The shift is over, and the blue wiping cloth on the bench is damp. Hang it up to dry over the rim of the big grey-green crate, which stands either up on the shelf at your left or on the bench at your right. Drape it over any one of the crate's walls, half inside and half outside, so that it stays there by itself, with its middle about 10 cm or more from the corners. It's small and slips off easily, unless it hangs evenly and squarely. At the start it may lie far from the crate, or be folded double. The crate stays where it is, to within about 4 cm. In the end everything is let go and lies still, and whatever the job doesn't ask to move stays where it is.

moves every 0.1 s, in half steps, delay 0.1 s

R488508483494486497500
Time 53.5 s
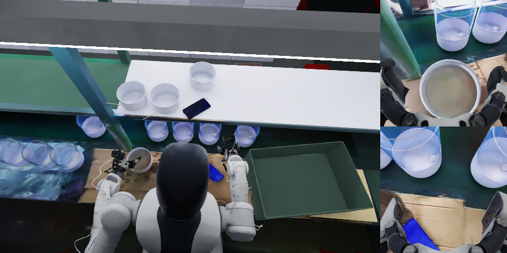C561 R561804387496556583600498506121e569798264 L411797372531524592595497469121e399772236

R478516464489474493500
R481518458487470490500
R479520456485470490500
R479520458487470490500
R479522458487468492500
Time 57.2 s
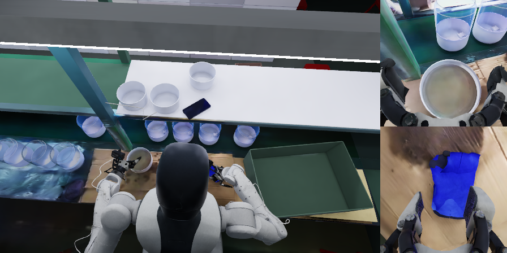C561 R538838350460586531557497582048e600781263 L411797372531524592595497469121e399772236

R487524493498498502491
R487520495
R492518497
R490516497
R490514499
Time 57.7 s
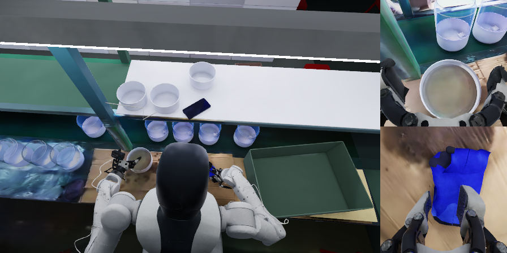C561 R538843349460586530556498583039e599782262 L411797372531524592595497469121e399772236

R490514499
R490512499
R490512497
R490508497
R492504497
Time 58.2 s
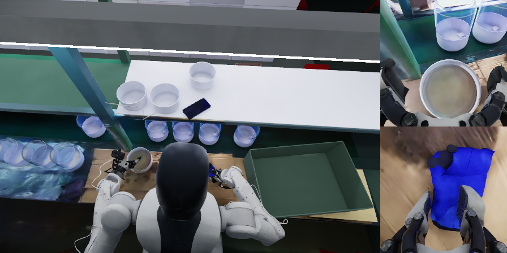C561 R538846349459586530556497583039e598783262 L411797372531524592595497469121e399772236

R492502497
R490502497
R490502497
R492502497
R494502497
R496502497
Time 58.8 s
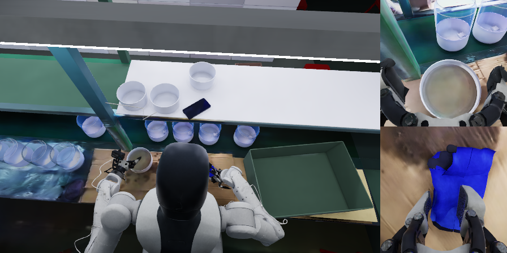C561 R537846349459586530556498583039e598783262 L411797372531524592595497469121e399772236

R496502498
hold
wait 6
R500502500
R500506500
R500506500
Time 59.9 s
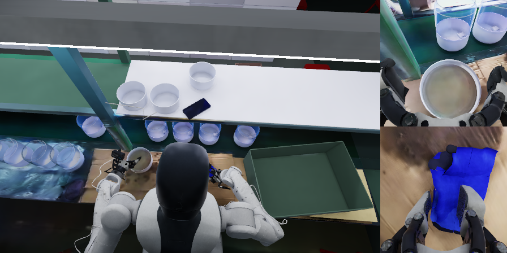C561 R536846349459586530556498583039e597784262 L411797372531524592595497469121e399772236

hold
hold
hold
hold
R502500500500500498461
R502500500500500498461
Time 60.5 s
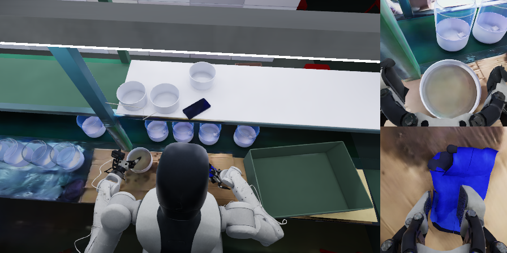C561 R536846349458586530556498583029e597784262 L411797372531524592595497469121e399772236

R502502498500500500471
R508502501500502498482
R508502501500502498486
R508502503500502498487
R508502503500502498488
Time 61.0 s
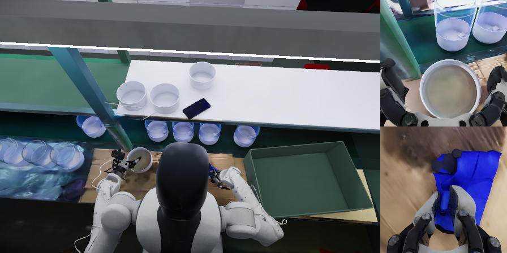C561 R535846348458586530556499583013e597784262 L411797372531524592595497469121e399772236

R508502503500502498488
R508502503
R508502503
R508502503
R508502503
R508502503
R508502503
R508502503
R508502503
R508502503
R508502503
R508502503
R508502503
R508502503
R508502503
R510480503
R510456503
R514436512502500498490
R521428520504500498491
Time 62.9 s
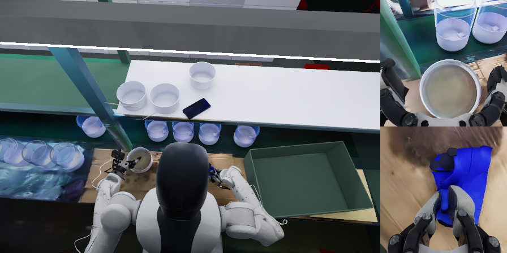C561 R535840348458586528556501583010e598783262 L411797372531524592595497469121e399772236

R519452520504500498491
R514478512
R509494505
R509494505
R509494505
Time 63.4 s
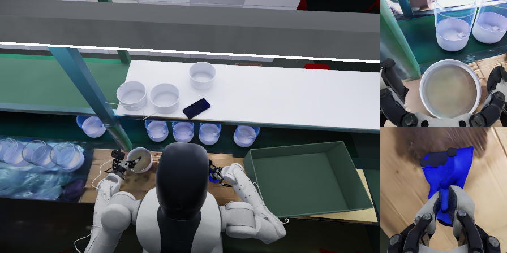C561 R537835349458586529556500583010e600782264 L411797372531524592595497469121e399772236

R509494505
R507496505
R504498503
hold
hold
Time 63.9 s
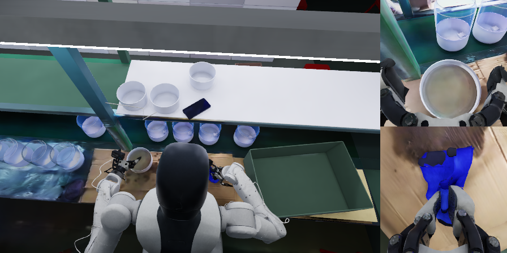C561 R538835350459586529556499583010e601781264 L411797372531524592595497469121e399772236

hold
hold
R512462501505506511491
R522426501511512523491
R536416500511516525491
R538420495509516525491
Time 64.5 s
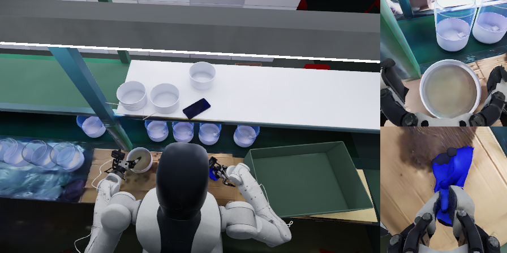C561 R541822351449577538562502579010e604776258 L411797372531524592595497469121e399772236

R548416496506516517491
R556412493501518510491
R562410497499520506491
R564410496499520506491
R566410498501520506491
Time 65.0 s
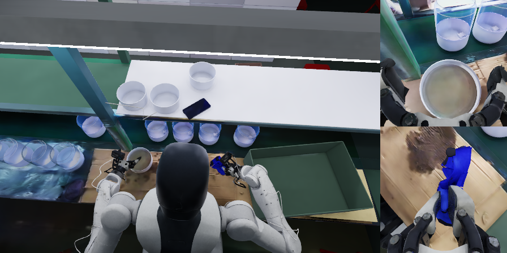C561 R554799350447571547573509568010e608768248 L411797372531524592595497469121e399772236

R564408498501522508491
R564408498501522510491
R564408500501522508491e513472488
R567408502501522508491e521462493
R568412498498520504491
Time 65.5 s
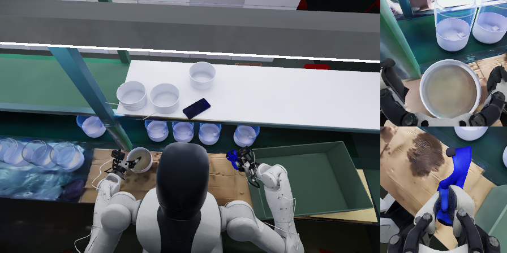C561 R569775349451567556583516554010e609765246 L411797372531524592595497469121e399772236

R542448499498512502491
R517482504
hold
hold
hold
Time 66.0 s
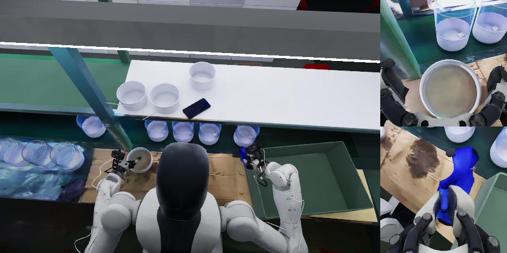C561 R575768349454567558586517549010e611762246 L411797372531524592595497469121e399772236

hold
hold
hold
hold
hold
